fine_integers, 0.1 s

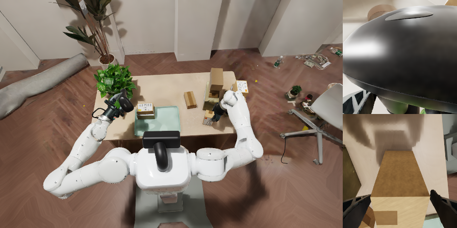R 432 -310 117, 9 33 -94, -96 28 1, 72. L 444 261 335, 84 -53 11, -20 -49 -84, 49. Camera -199 -46 1256, 49 1 -87, 0 -100 -2
43228,-31022,11749,-17085,22839,3109,7187,44406,26134,33488,-13433,13475,-20595,4886

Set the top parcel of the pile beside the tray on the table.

43750,-32672,14822,-17118,22738,1083,7348,44405,26126,33492,-13440,13472,-20589,464
